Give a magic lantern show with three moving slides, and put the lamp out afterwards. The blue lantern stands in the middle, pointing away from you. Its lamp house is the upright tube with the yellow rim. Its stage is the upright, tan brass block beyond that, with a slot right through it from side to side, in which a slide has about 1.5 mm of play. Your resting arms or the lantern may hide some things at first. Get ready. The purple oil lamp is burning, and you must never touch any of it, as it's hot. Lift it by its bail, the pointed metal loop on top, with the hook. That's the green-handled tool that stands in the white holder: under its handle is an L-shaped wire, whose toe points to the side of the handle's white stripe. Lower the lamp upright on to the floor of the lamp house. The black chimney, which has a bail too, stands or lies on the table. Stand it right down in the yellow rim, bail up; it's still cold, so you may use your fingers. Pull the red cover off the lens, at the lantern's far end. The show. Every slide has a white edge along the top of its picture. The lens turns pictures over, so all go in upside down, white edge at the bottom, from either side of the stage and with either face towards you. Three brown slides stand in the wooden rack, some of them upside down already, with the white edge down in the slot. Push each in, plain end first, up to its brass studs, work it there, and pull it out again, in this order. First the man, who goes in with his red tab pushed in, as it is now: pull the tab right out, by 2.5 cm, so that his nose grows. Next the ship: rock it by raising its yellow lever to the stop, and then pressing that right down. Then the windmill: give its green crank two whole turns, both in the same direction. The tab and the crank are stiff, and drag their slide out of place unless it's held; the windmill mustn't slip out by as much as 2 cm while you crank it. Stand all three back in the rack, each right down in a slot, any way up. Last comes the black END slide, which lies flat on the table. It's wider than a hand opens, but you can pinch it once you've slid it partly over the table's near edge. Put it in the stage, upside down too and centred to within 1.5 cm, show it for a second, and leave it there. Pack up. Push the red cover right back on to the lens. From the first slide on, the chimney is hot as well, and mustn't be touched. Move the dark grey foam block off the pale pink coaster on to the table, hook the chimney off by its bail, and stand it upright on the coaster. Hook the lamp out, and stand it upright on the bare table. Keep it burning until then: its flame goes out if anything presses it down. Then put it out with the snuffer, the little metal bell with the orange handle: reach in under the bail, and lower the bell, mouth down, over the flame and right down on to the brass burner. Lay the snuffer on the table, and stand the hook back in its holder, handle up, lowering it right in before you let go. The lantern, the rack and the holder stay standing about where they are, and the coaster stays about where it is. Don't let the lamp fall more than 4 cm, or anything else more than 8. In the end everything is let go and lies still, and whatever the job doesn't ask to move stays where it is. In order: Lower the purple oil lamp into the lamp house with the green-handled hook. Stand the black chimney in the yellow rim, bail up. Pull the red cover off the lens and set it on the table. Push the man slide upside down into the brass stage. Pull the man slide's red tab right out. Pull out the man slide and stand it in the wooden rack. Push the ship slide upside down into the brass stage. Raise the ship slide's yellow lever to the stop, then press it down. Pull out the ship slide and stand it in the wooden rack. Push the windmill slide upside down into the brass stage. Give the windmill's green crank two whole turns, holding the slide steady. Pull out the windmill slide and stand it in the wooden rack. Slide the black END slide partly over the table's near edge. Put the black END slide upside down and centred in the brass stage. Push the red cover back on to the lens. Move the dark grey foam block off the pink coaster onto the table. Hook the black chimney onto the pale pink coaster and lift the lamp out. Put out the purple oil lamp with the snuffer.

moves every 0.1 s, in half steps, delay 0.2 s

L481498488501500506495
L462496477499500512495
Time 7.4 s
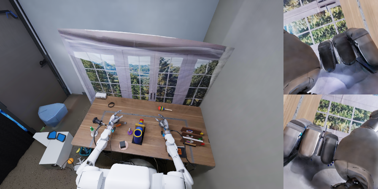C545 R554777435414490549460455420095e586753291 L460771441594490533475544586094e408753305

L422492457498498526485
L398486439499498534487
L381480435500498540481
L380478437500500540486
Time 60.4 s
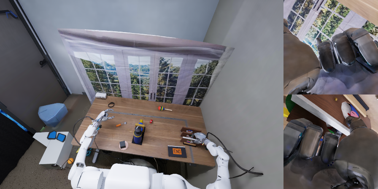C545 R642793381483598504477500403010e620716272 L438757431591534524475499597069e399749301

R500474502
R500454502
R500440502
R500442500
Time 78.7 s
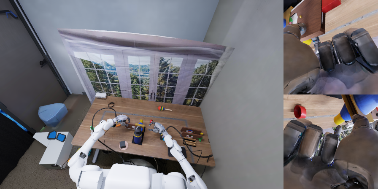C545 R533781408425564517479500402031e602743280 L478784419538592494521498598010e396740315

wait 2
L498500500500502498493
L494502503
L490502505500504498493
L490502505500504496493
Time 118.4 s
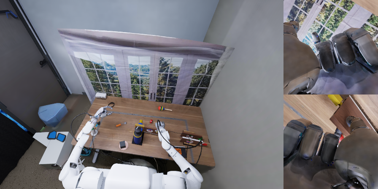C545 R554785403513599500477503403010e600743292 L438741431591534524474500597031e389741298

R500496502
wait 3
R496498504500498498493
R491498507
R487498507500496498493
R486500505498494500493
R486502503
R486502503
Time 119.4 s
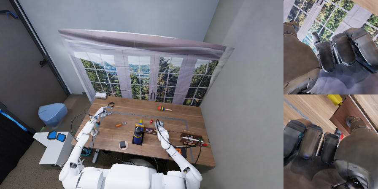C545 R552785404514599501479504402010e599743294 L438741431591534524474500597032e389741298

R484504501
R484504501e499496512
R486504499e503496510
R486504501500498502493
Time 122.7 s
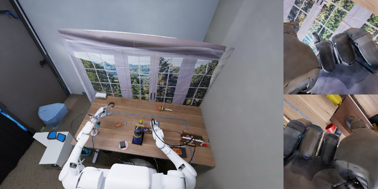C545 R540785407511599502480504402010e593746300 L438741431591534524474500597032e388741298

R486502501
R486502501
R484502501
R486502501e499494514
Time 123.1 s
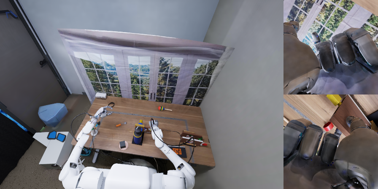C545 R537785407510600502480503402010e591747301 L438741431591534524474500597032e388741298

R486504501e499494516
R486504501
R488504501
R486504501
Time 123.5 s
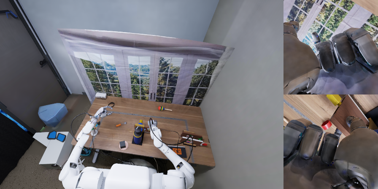C545 R534785408509600502480503402010e590747303 L438741431591534524474500597032e388741298

R486504501
R486502499
R486502499
R486502501
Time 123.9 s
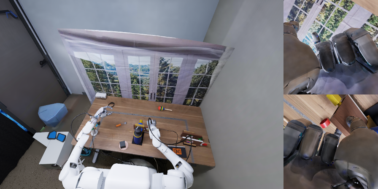C545 R532785408510600502480504402010e589747304 L438741431591534524474500597032e388741298

R486504501e497494514
R486504501e497494516
R486504501
R488504501
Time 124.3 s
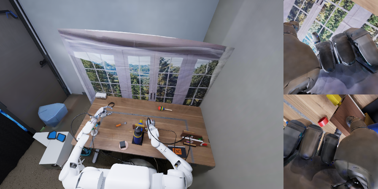C545 R529785408509600501480503402010e587747306 L438741431591534524474500597032e388741298

R486504499
R486504499
R486504499
R492504499
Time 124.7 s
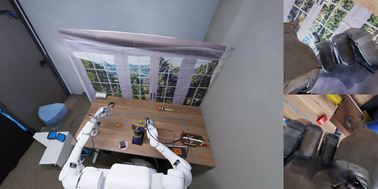C545 R527785409510600502480504402010e586747308 L438741431591534524474500597032e388741298

R496504498
R500500500
hold
hold
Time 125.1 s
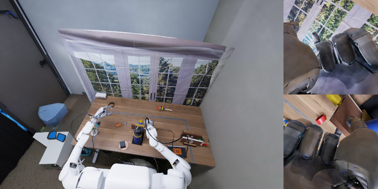C545 R526785409510600501480503402010e585747308 L438741431591534524474500597032e388741298

hold
hold
R500500500500500500514
R500500500500500500510
R500500500500500500506
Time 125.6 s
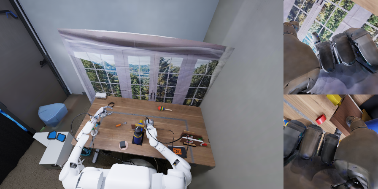C545 R526785409510600501480503402010e585747308 L438741431591534524474500597032e388741298

hold
hold
hold
R500502498500500500517
R500502498500500500517
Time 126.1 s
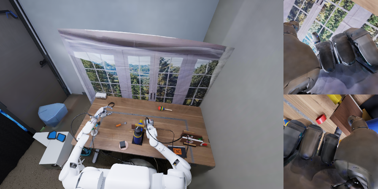C545 R526785409510600501480503402015e585747309 L438741431591534524474500597032e388741298

R500502500500500500509
hold
hold
hold
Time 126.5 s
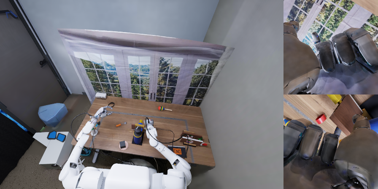C545 R526785409510600502480503402031e585747309 L438741431591534524474500597032e388741298

R500488498
R498474498
R506450497503500508500
R516436497505498516500
R535450493507498528500
R545470488508496539500e573482419
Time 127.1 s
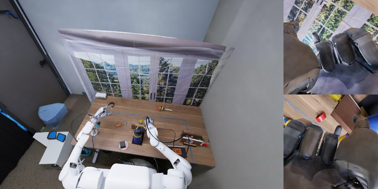C545 R526779408506600501481502402031e588746307 L438741431591534524474500597032e388741298

R557496489508498543500e569486397
R560506492508500545500
R556524493506502546500
R560534498506506546500
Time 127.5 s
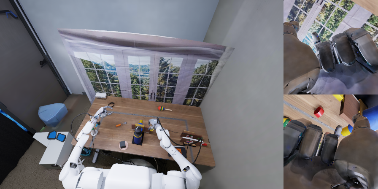C545 R532774406477597506485503401031e599743293 L438741431591534524474500597032e388741298

R552542497504506546500
R548546498504506546500
R542546498504504544500
R538550500504504542500
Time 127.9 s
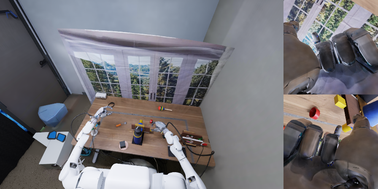C545 R540780405446583511483502401031e601745278 L438741431591534524474500597032e388741298

R528538501503504530500
R520528502500504520500
R506508503501502510500
R502504504
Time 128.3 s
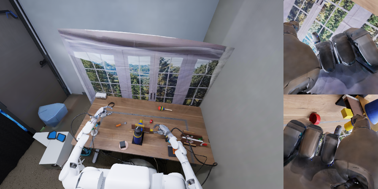C545 R545787405427567514481500402031e597747275 L438741431591534524474500597032e388741298

hold
hold
R498496502
R498496502
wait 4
R488510501
R480518504
R478520502
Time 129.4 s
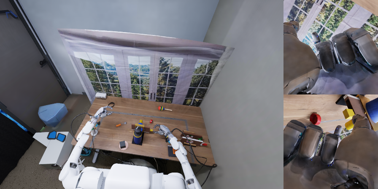C545 R546788405425564515480500402031e596748275 L438741431591534524474500597032e388741298

R484516503
R488512503
R488512503
R490512503
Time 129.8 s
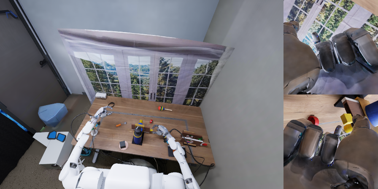C545 R542791406425564515481500402031e594750277 L438741431591534524474500597032e388741298

R490512503
R490512503
R492508501
R498504500500500502468
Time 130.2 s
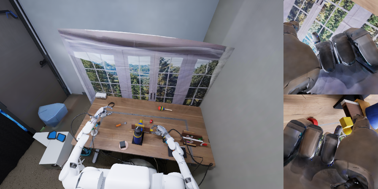C545 R540793406425564515481500402031e593751277 L438741431591534524474500597032e388741298

R502502500500500502468
R502502500500500500493
R500502500500500500493
R500502498500500500493
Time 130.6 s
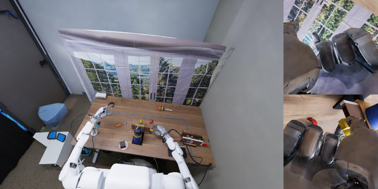C545 R539794407425564515481501402010e593751278 L438741431591534524474500597032e388741298

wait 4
R498486500
R498470500
R496458500
R494452503
R490452503
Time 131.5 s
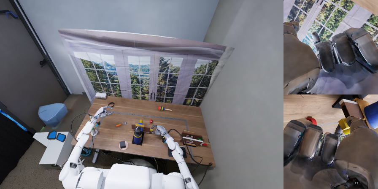C545 R539791406425564515481500402010e593751277 L438741431591534524474500597032e388741298

R488452503
R492468503
R496482502
R498490502
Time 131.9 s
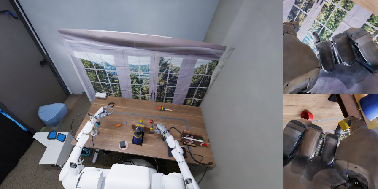C545 R538785407425565515480500402010e594750276 L438741431591534524474500597032e388741298

R498490502
R498490500
R498490500
R498492502
R498492502
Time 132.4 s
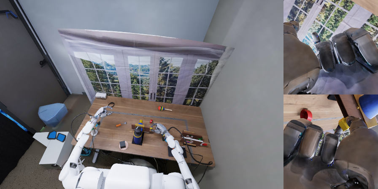C545 R538784407425564515480500402010e594750276 L438741431591534524474500597032e388741298

R502506500
R506520499
R508534499
R510548499
R510556499
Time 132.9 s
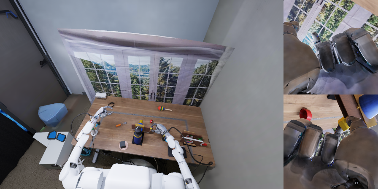C545 R538784407424563516481502402010e594750276 L438741431591534524474500597032e388741298

R508560497496502496493
R504560496494502497493
R500560496
R498544496
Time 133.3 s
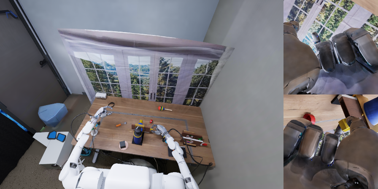C545 R539791407424563516481502402010e593751278 L438741431591534524474500597032e388741298

R496538496
R496538496
R496540496
R496532496
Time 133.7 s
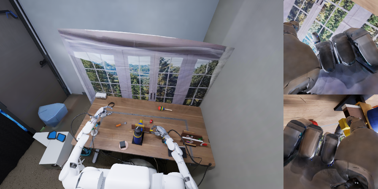C545 R539797407424563516480501402010e592752279 L438741431591534524474500597032e388741298

R496528496
R494528497
R494530497
R494530499
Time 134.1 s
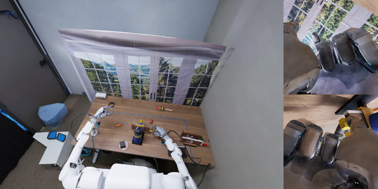C545 R538800407424563516480501402010e590752280 L438741431591534524474500597032e388741298

R494528499
R496522496
R496518496
R498518496
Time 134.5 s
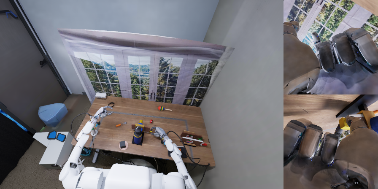C545 R538803408424563516480501402010e590753281 L438741431591534524474500597032e388741298

R498516496
R498516496
R498518496
R498518496
R497516494
R499510494498500498505
R501502494
R503502494498500498514
R502504496498500500512
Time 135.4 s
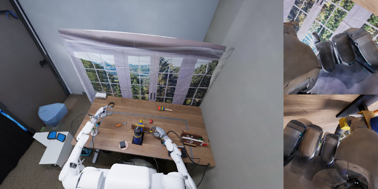C545 R538803407424563516480501402010e589753281 L438741431591534524474500597032e388741298

R502508498498500500506
R506512497
R506512499
R506512499
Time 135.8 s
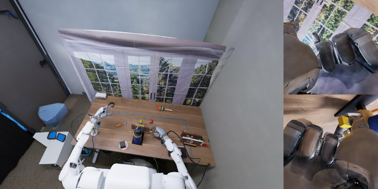C545 R537802407424563515481501402017e590752281 L438741431591534524474500597032e388741298

R504510500498500498518
R500506500500500498518
R500504500500500498510
hold
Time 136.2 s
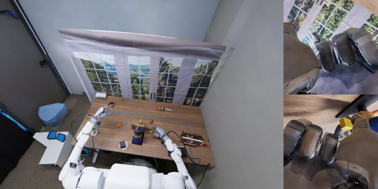C545 R538803407424564515481500402029e590752281 L438741431591534524474500597032e388741298

hold
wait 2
R516488497
R530474493
R534452495497500486500
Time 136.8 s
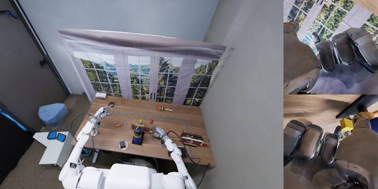C545 R538803407425564515481500402034e590752281 L438741431591534524474500597032e388741298

R524440496495500472500
R504422496496498460500
R491422495494496454500
R479422494496494454500
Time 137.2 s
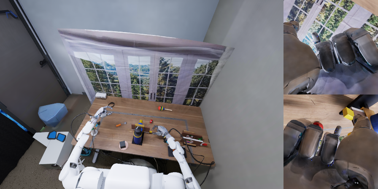C545 R544795406435575512481499402034e596748278 L438741431591534524474500597032e388741298

R478426498496496454500
R470436497494496452500
R466440499496496452500
R454450502496496454500
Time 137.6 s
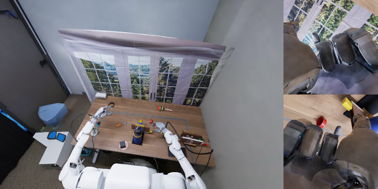C545 R543783404464593506482499402034e601743282 L438741431591534524474500597032e388741298

R446462505494496454500
R431478514494498456500
R420490523494498458500
R432504522493498470500e438482606
